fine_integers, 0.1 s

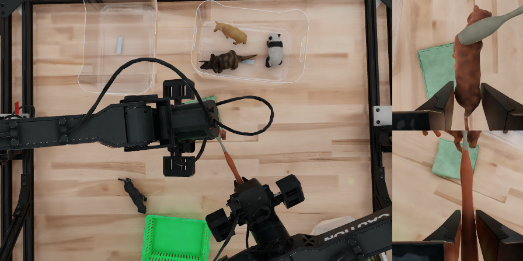R -87 -81 159, 55 26 -79, 42 -91 -1, 13. L 29 20 140, -1 -34 -94, -100 1 0, 24. Camera 0 2 870, 4 1 -100, -2 -100 -1
-8713,-8100,15915,-27803,-6035,-9445,1278,2926,1992,13992,20186,-20481,3489,2372

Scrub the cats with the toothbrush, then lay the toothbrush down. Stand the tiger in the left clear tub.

-9204,-10126,15687,-27820,-6032,-9485,0,2926,1996,13990,20202,-20493,3462,0
